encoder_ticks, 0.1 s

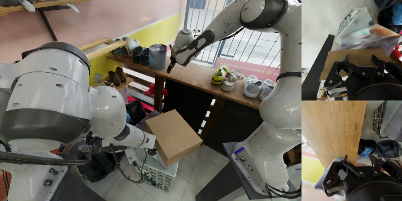R joints 3 39 19 -101 -30 160 -17, 700 -206 80, 36 12 -92, -80 55 -24, 88. L joints -101 52 21 -140 -3 212 -21, 156 -12 -112, 29 -36 -88, 91 40 14, 88. Camera -235 0 624, 73 -3 -69, -6 -100 -2
2082,2496,2259,895,1707,3864,1850,88,898,2638,2285,456,2017,4462,1805,88

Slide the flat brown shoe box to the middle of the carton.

2029,2417,2301,789,1729,3828,1798,88,898,2638,2285,456,2017,4462,1805,89
